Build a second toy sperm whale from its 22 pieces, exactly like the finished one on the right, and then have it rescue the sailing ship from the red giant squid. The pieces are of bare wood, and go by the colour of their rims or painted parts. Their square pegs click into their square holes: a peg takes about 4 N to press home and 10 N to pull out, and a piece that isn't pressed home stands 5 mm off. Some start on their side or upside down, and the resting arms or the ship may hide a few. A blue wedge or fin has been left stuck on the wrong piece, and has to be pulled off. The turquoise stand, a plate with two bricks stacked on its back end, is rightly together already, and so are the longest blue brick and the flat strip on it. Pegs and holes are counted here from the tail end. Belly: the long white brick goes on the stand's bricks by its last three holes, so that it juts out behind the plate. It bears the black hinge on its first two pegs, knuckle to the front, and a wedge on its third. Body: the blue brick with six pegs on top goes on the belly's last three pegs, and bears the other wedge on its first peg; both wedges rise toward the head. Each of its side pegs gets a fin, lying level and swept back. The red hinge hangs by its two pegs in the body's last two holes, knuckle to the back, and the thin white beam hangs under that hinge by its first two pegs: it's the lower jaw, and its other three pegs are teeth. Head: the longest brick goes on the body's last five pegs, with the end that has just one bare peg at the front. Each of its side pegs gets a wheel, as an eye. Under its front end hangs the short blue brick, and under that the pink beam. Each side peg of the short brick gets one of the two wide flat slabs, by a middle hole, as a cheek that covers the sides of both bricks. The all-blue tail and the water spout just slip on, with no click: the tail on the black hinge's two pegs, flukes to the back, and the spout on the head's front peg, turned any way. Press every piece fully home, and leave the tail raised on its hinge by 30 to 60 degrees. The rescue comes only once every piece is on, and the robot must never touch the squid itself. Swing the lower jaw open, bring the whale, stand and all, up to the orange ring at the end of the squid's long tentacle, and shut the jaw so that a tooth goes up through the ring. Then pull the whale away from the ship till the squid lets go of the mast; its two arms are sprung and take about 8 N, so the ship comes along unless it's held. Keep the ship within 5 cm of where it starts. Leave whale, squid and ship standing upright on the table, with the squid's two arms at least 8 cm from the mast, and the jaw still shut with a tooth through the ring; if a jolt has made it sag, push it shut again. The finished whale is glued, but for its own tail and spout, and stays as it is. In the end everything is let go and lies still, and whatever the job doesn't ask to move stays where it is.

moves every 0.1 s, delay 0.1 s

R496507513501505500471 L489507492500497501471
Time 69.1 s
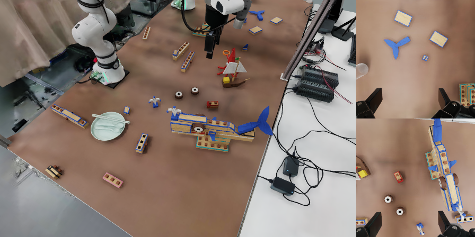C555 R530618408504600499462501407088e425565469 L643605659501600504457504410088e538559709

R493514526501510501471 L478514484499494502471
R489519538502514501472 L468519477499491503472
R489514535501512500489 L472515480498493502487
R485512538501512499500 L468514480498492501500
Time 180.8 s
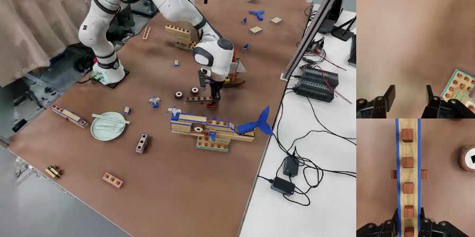C555 R544712427499600499494501600032e453586478 L543665618500600501498501400052e521555727

R502501499
hold
hold
hold
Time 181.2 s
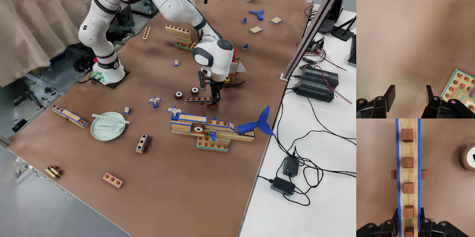C555 R545713427500600499494501600032e453586478 L543665618500600501498501400052e521555727

hold
hold
hold
hold
R501498501
R501498501
R501498501
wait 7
R500503500
R500506500
R499509501500500501490
R497512501500500502490
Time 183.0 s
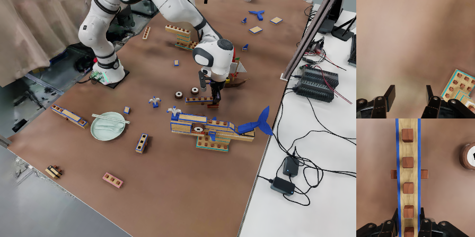C555 R545712428500600499493501600032e454586477 L543665618500600501498501400052e521555727

R495515501
R494518501501501503490
R493519501
R493520501501501503490
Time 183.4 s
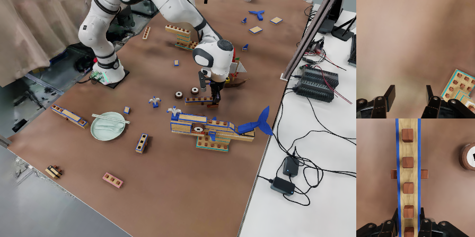C555 R545713428500600500494500600032e454587477 L543665618500600501498501400052e521555727

R492521501501500503490
R491524502501500504490
R490526502501500504490e510513504
R489528503501500504490
R489527502500500504490
R489526503500500505490
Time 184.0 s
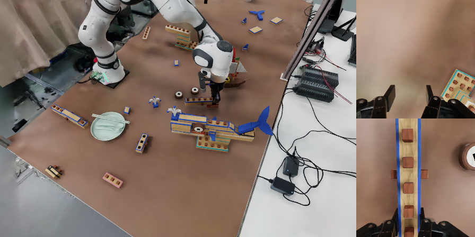C555 R545714428500600501494499600032e454587477 L543665618500600501498501400052e521555727

R489525503499500505490
R489525502499500505490
R489525502499500505490
R489525502499500505490
R489525502499500505490
R489525502499500505490
R488527504499500505490
R487530505499500506490
R487530505498500506490
R486531505498500507490
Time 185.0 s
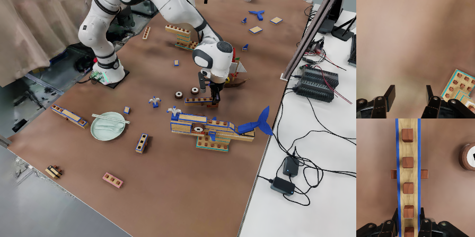C555 R545715428500600501494499600032e454587477 L543665618500600501498501400052e521555727

R485534506498500508490
R485534506498500508490
R485534506498501508490
R485534506498501507490
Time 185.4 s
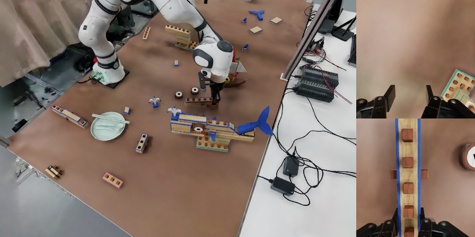C555 R545715428500600500493500600032e454587478 L543665618500600501498501400052e521555727

R485534506498501507490
R485534506498501507490
R485534506499501507490
R485534506499501507490
R485534506499501507490
R485534506499501507490
R493514503499500504490
R501494500500500500490
R501472500
R501450500
R499453500
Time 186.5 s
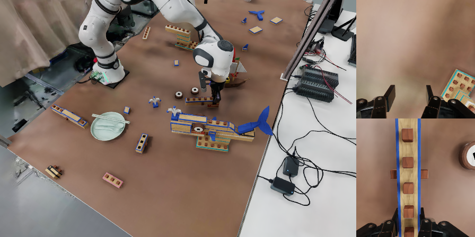C555 R546711428500600500493500600032e453586478 L543665618500600501498501400052e521555727

R495464500
R493482500
R491497499498499503490
R491504499497499503490
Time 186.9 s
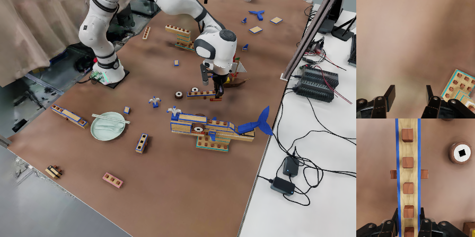C555 R547701429502600502494498600032e450582479 L543665618500600501498501400052e521555727

R491504499497499503490
R492503498497499503490
R495502498
R498500498
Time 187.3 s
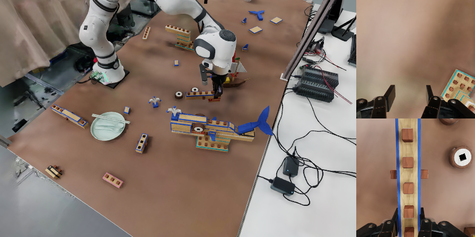C555 R545702429500600500492500600032e450582479 L543665618500600501498501400052e521555727

hold
hold
hold
R501499503500500500490e499499500
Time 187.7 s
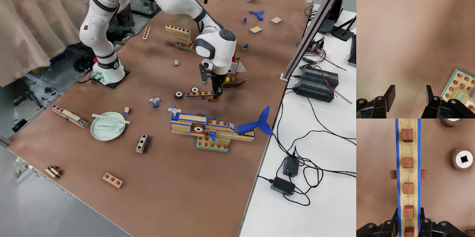C555 R545702428499600500492500600032e450582480 L543665618500600501498501400052e521555727

R503495512501496499490e496496502
R505489525502490499490e492491505
R507480543503482498490e486484509
R507470561504474497490e479477512
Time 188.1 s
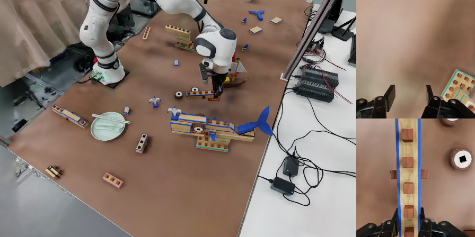C555 R547700434499600499483500599032e449580482 L543665618500600501498501400052e521555727

R504460577506467496490e470469515
R499453590506460495490e462463516
R492447600506455495490e454460516
R484443608505450494490e447459516
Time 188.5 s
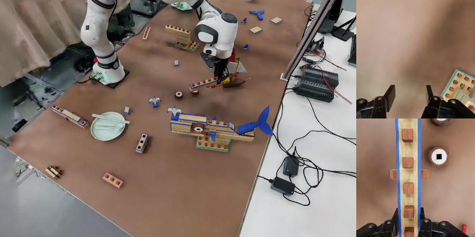C555 R550691456502600503452498588032e443574486 L543665618500600501498501400052e521555727

R475440613504445494490e441459515
R466438615503442493490e435460513
R457438615502439492490e430463511
R447438611500437491490e426466507
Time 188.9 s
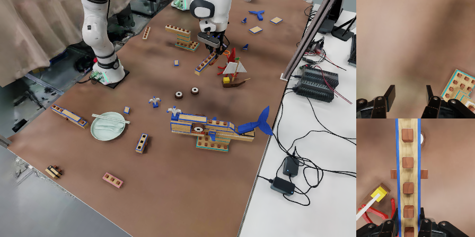C555 R542672495504600508409500541032e426563492 L543665618500600501498501400052e521555727

R439440606498435490490e422470503
R431443599496434489490e420475499
R425446590495434489490e419480494
R421451579493436489490e419485490
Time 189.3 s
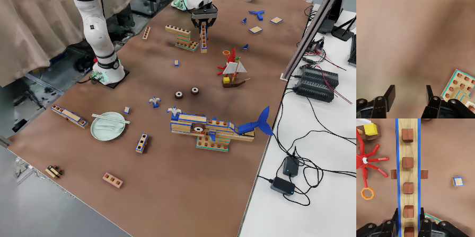C555 R524656527507599509403509476032e407557492 L543665618500600501498501400052e521555727

R420456568492438488490e420491487
R422461557491440488490e423496484
R425467546490443488490e427500481
R429471536489447488490e432504480
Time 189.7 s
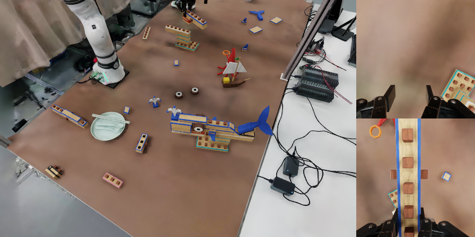C555 R501646546513599506435513425032e388555489 L543665618500600501498501400052e521555727

R436476528489452488490e438507479
R443480521489457489490e444509479
R451483514490463490490e451510480
R460486509492469491490e459511483
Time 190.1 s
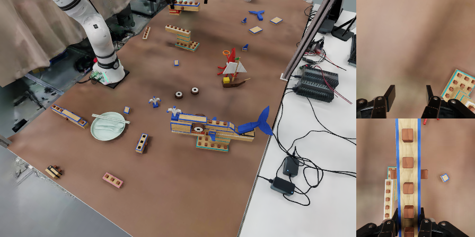C555 R485641553520598502472508404032e374556484 L543665618500600501498501400052e521555727

R470488505493476493490e466510486
R480491502495483494490e475508490
R489492500497489496490e483505494
R495494500499493497490
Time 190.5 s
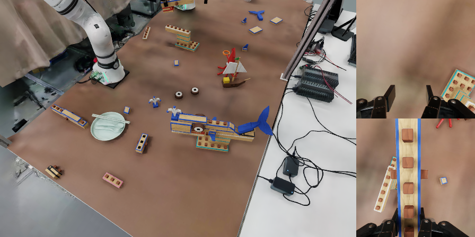C555 R478640554524597501487504401032e368558481 L543665618500600501498501400052e521555727

R498494500499495497490
R499494500500496498490
R499493501500496497490
R499493501500497498490
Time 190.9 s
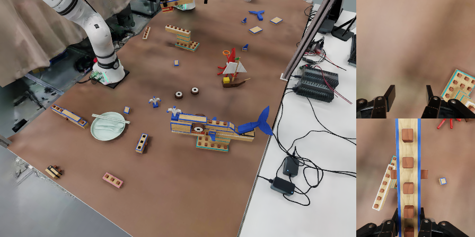C555 R478640554524597501489504401032e367558480 L543665618500600501498501400052e521555727

R499493501500498498490
R500495501
R500497500
hold
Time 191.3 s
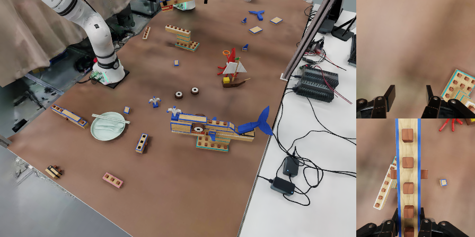C555 R478638554525597502491504400032e367558480 L543665618500600501498501400052e521555727

R502501498
R502502498
R501501499
hold
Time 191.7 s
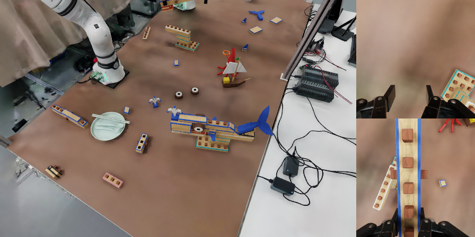C555 R478638553526597501490503401032e366558480 L543665618500600501498501400052e521555727

hold
R500500502
R500500502
hold
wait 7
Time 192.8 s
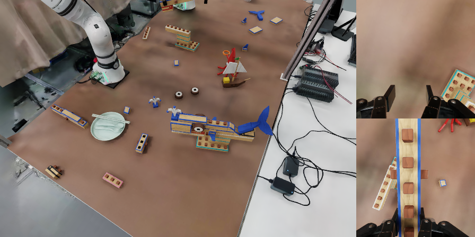C555 R478638554525597501490504401032e366558480 L543665618500600501498501400052e521555727

hold
R500503505500497500490e503499500
R497509517499490501490e511496502
R492521535498481503490e524493506
R484536556496470505490e540489512
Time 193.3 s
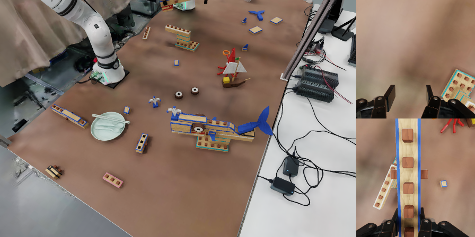C555 R477640558525597503501503400032e369558481 L543665618500600501498501400052e521555727

R475552575494460507490e555487521
R464566589492452509490e567487532
R453576597491446510490e572490545
R442582599491443510490e572495557
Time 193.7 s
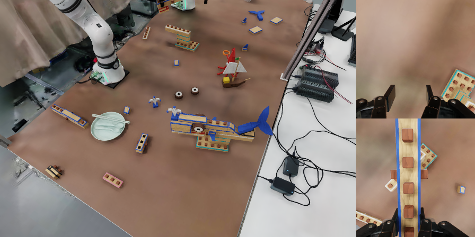C555 R467654577519598506542498409032e379556486 L543665618500600501498501400052e521555727

R458560572493459508490e554499548
R452563567493459507490e549504554
R444566562493456507490e542509558
R429573563493450507490e537514564
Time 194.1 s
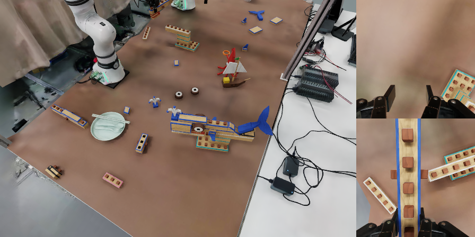C555 R448675600508600506583497444032e394556502 L543665618500600501498501400052e521555727

R421578558493451507490e531519568
R425574548494456507490e524521566
R439562535495465506490e516520556
R461544523496476504490e510516542
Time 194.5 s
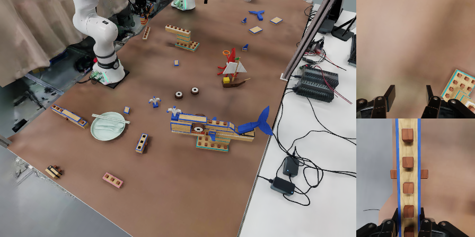C555 R426694611500600503598500481032e399559514 L543665618500600501498501400052e521555727

R482526513497487502490e506511526
R495512507498494500490
R501505504499497500490
R501503502
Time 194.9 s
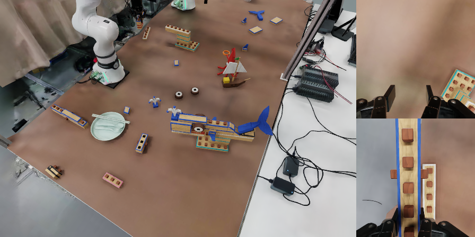C555 R422699614498600501600502491032e401562521 L543665618500600501498501400052e521555727

R500504501
R498505501
R498505501
R498504501
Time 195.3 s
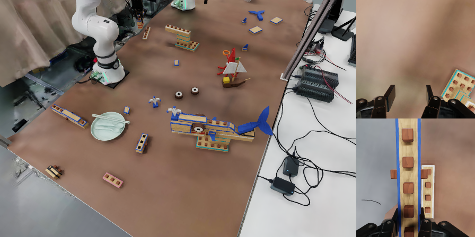C555 R422699614499600501600501492032e401562521 L543665618500600501498501400052e521555727

R499504501
R500502501
hold
hold
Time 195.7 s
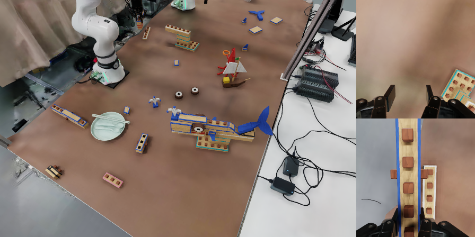C555 R421700615499600501600502492032e401562522 L543665618500600501498501400052e521555727

hold
hold
R500499498
hold
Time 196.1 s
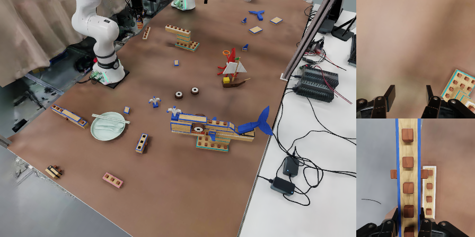C555 R422700615498600501600502492032e401562523 L543665618500600501498501400052e521555727

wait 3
R511501501
R520502503
R526503505
R522504505
R519508505500501500490
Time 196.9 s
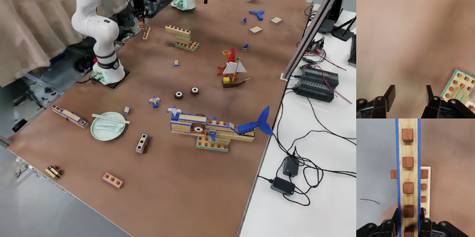C555 R427700615499600501600501492032e402563523 L543665618500600501498501400052e521555727

R515511505
R514511505
R512510505
R510510505
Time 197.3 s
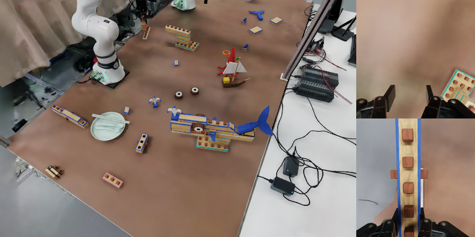C555 R430702616498600500600502492032e404564525 L543665618500600501498501400052e521555727

R507511504
R505510503
R504511503
R505512504
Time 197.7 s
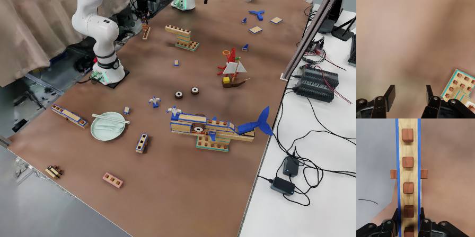C555 R431704616498600499600502492032e405565527 L543665618500600501498501400052e521555727

R505511504
R505509504
R505506504
R505504504
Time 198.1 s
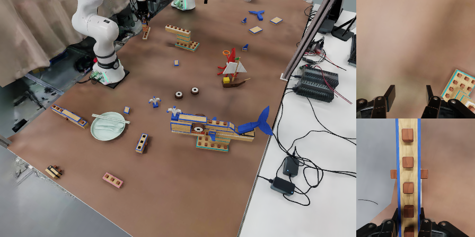C555 R430706616498600499600502492032e405566528 L543665618500600501498501400052e521555727

R505503504
R505503503
R504503501
R502502501
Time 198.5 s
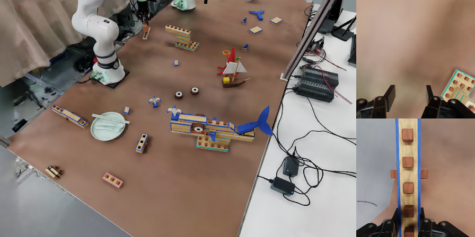C555 R432706617499600501600501492032e406566528 L543665618500600501498501400052e521555727

hold
hold
R498499500
R498499500
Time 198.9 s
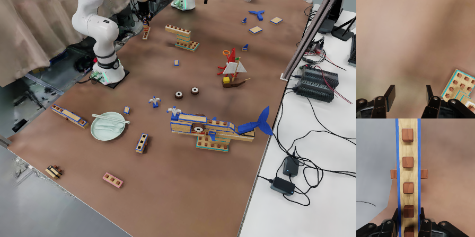C555 R432707617499600501600501492032e406566528 L543665618500600501498501400052e521555727

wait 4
R499502499
R499505499501501500490
R499508499
R499508499
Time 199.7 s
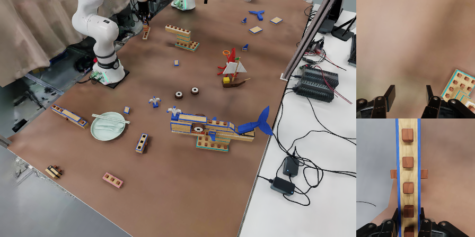C555 R432707618499600501600501492032e406566529 L543665618500600501498501400052e521555727

R499507498
R498505497
R498504497
R498504497
